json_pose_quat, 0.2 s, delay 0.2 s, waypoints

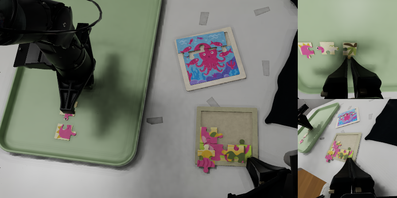R 155 -68 15, 66 46 -59, 30 -88 -36, 0. L 301 233 18, 0 2 -100, 100 -6 0, 6. Camera 1 0 709, 36 15 -92, 6 -99 -14
{"right": {"position": [0.155, -0.068, 0.015], "rotation": [0.231, -0.889, -0.065, -0.389], "gripper": 0.000}, "left": {"position": [0.301, 0.233, 0.018], "rotation": [0.004, -0.729, -0.684, -0.007], "gripper": 0.006}}

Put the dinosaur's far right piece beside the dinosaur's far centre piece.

{"right": {"position": [0.153, -0.068, 0.013], "rotation": [0.222, -0.898, -0.067, -0.375]}, "left": {"rotation": [0.002, -0.728, -0.686, -0.007], "gripper": 0.019}}
